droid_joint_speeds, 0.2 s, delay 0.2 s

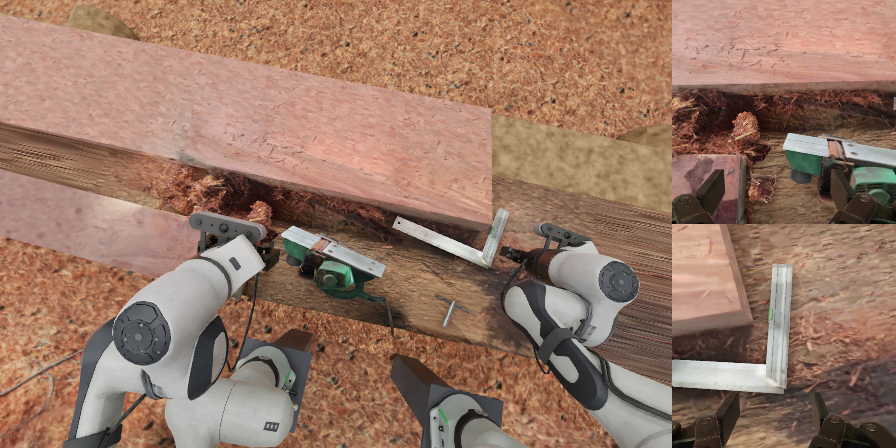R joints -5 -7 1 -150 -1 156 6, 494 -331 169, 25 -3 -97, -14 -99 0, 63. L joints 4 -65 5 -163 2 125 7, 346 352 380, 47 0 -88, 0 -100 0, 88. Camera 277 147 1053, 21 5 -98, 23 -97 0

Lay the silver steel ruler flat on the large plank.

[0.03, 0.32, -0.02, 0.10, -0.03, 0.20, 0.07, 0.28, 0.00, 0.00, 0.00, 0.00, 0.00, 0.00, 0.00, 0.00]
